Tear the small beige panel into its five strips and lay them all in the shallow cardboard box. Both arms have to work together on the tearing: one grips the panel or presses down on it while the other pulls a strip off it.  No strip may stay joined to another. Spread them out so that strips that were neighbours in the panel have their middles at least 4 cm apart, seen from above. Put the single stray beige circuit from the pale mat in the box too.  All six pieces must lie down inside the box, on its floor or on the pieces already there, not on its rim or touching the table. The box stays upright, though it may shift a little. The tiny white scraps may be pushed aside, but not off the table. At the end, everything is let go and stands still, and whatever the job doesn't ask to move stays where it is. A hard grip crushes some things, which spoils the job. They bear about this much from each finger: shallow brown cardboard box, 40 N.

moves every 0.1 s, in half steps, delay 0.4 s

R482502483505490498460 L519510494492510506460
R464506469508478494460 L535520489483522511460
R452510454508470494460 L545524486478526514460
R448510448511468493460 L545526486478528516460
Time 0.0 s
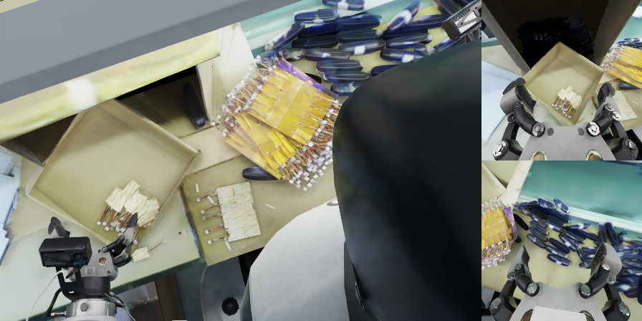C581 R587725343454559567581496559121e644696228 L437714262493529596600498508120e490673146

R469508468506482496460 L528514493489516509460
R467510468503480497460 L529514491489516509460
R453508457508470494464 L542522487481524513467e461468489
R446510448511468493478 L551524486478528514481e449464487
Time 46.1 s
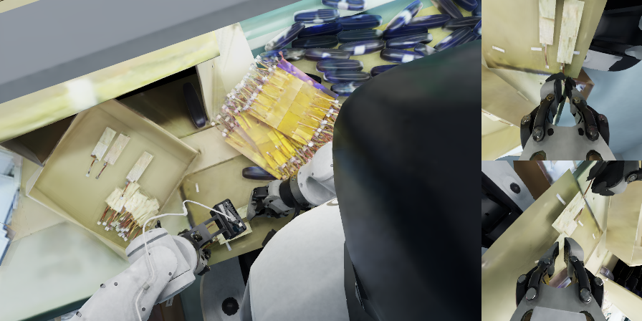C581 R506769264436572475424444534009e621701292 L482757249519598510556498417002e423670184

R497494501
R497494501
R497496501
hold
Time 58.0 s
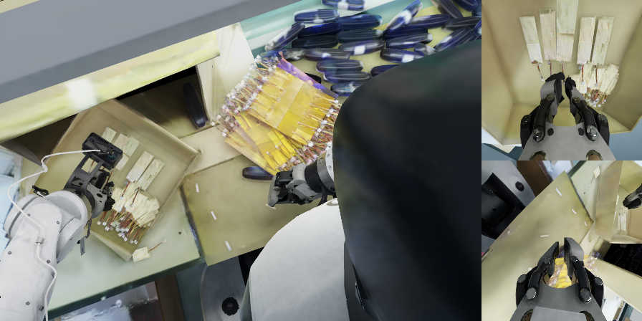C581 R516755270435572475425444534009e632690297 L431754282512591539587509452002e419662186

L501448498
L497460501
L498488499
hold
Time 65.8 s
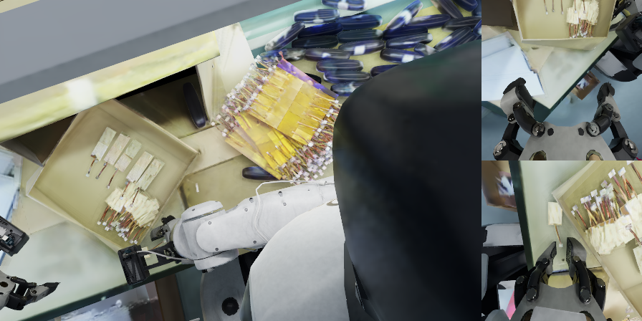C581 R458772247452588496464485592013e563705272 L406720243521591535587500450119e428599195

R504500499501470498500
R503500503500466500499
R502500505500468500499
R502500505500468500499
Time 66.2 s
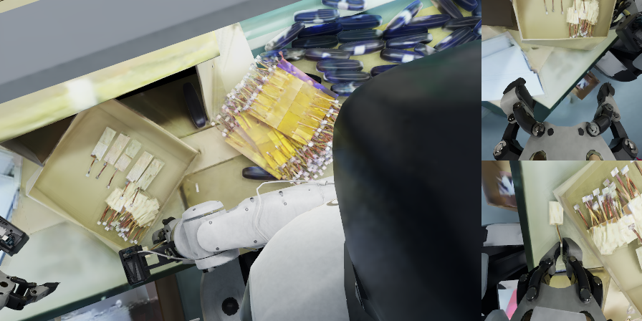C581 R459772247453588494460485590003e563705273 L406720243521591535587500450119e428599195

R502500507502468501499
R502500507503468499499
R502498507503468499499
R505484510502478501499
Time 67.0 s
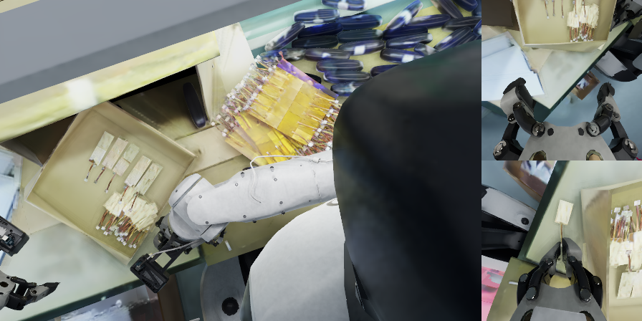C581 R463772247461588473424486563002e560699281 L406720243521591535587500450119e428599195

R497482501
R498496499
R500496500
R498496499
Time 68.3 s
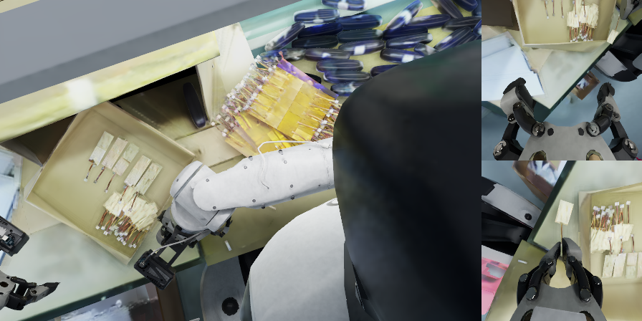C581 R466759249463588471421486559002e562698286 L406720243521591535587500450120e428599195

R460490554494522498500e477470513
R459502554494522500500e477470511
R455514557496520499500
R459518554497520497500
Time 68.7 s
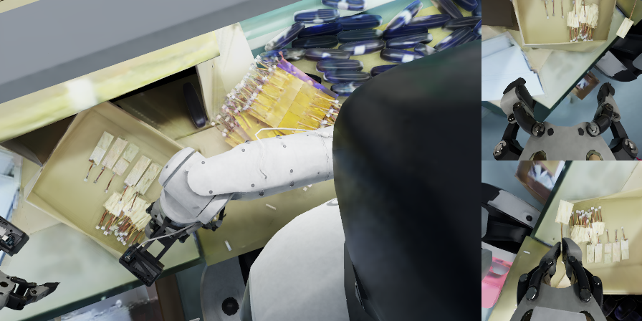C581 R462745253462588472423486563002e559694288 L406720243521591535587500450120e428599195

R467536535498512499500
R478558520
R490562511
R495552502
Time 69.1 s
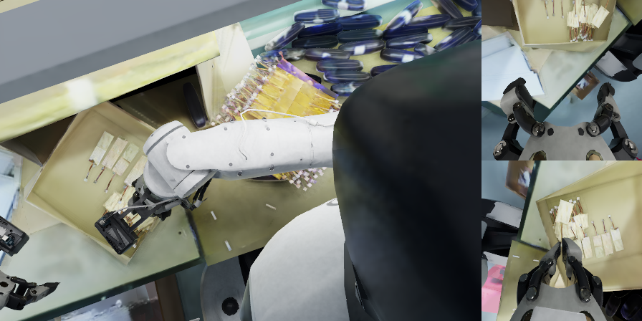C581 R453746263458587474434490574002e555689289 L406720243521591535587500450120e428599195

R496544499
R501532498
R503514497501498498518
R501502496500498500518
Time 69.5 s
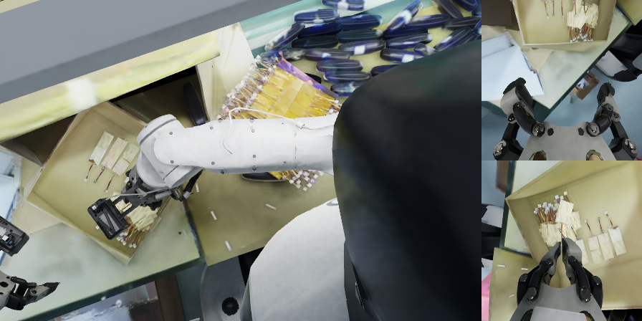C581 R448755268457587476437490577002e551687286 L406720243521591535587500450120e428599195

R501472498500500500512
R502446501
R497460501
R497488501
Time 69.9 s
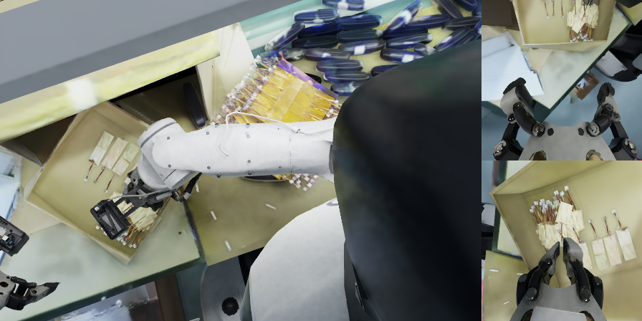C581 R448760268458587475436491576011e549687284 L406720243521591535587500450120e428599195

hold
hold
hold
hold
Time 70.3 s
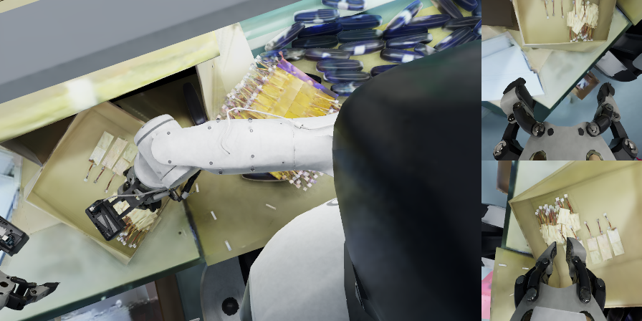C581 R448753267457587475436490576018e550687286 L406720243521591535587500450120e428599195

R511480504
R520456505
R542438506497502503540
R564430509497504503540
R573454510497504503540
R568474506496506505540
R570488507495508502540e574512536
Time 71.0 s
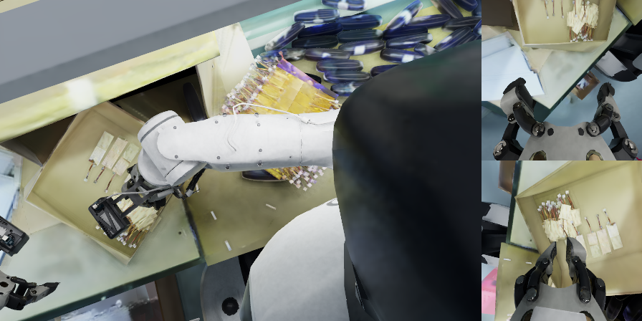C581 R453746268458587475437491577031e556689290 L406720243521591535587500450120e428599195

R542492502497504503540e544496532
R542492506499502502528
R559488505497504501514
R571488509495506502500
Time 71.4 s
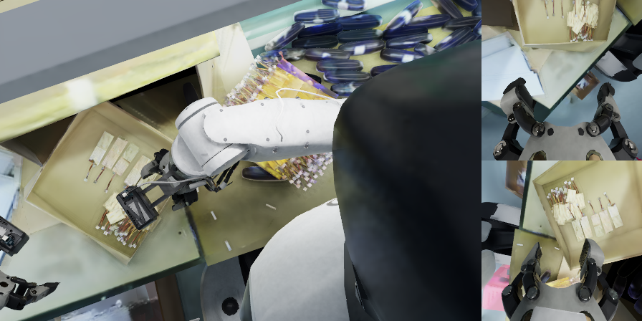C581 R466739270455586475441492580085e568693297 L406720243521591535587500450120e428599195

R541492503
R543494504497504501500e547488522
R560490504497506503500e565484526
R572488512499508502500
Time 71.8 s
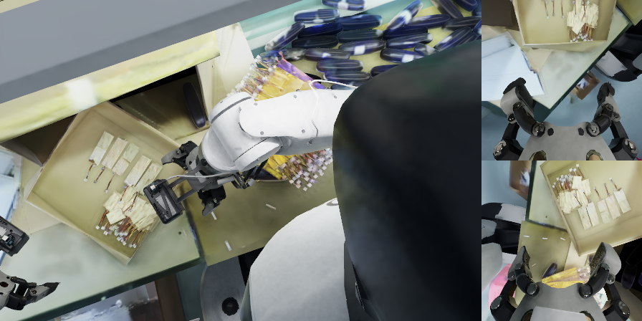C581 R477737272454585475443493582120e580693302 L406720243521591535587500450120e428599195

R543492504
R537492502497502501500
R546492503495504502500e554486510
R547492505495506502500e556482510
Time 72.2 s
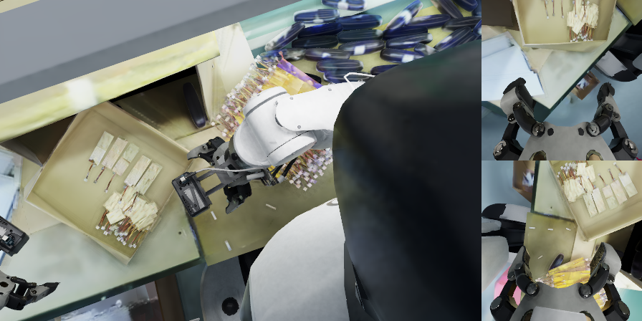C581 R490735273451584476448494585120e593693305 L406720243521591535587500450120e428599195

R540494505
R528494503
R523494501499502502500
R517494499
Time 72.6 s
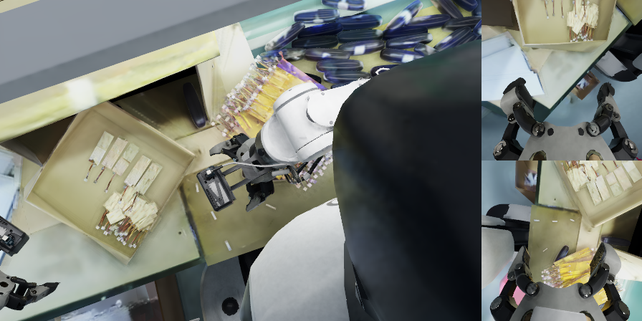C581 R497734274450583475450496587120e602691307 L406720243521591535587500450120e428599195

R515496499497502501500
R513496500e515486507
R510498501e515484507
R511498504500502500500
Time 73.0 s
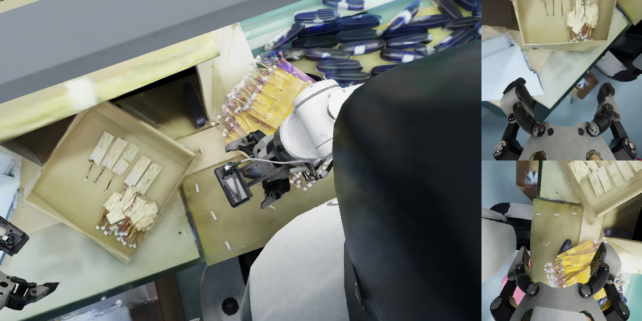C581 R504733275449582476452496588120e610689307 L406720243521591535587500450120e428599195

R511496499
R509496499
R504496499
hold
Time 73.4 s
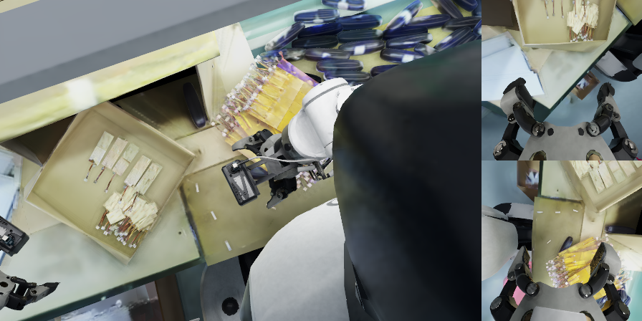C581 R506733275448582475453497588120e613688308 L406720243521591535587500450120e428599195

hold
hold
hold
hold
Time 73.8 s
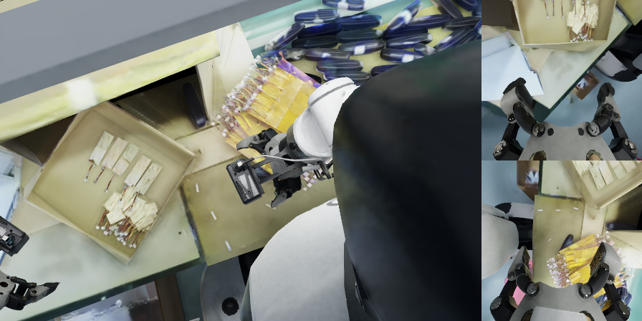C581 R507732275448582476454497589120e615687308 L406720243521591535587500450120e428599195

hold
hold
hold
hold
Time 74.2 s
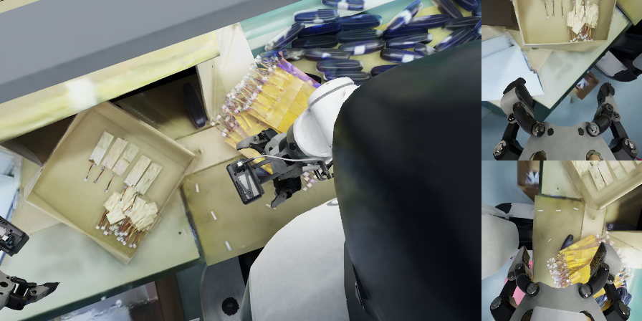C581 R507732275448582476454497589120e615687308 L406720243521591535587500450120e428599195

hold
hold
hold
hold
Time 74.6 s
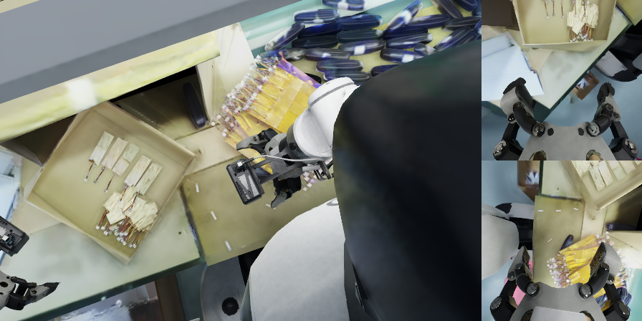C581 R507732275448582475454497588120e615687308 L406720243521591535587500450120e428599195

hold
hold
hold
hold
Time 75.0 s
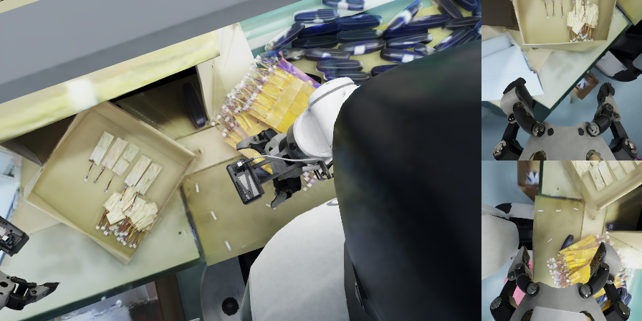C581 R507732275448582475453497588120e615687308 L406720243521591535587500450120e428599195

done
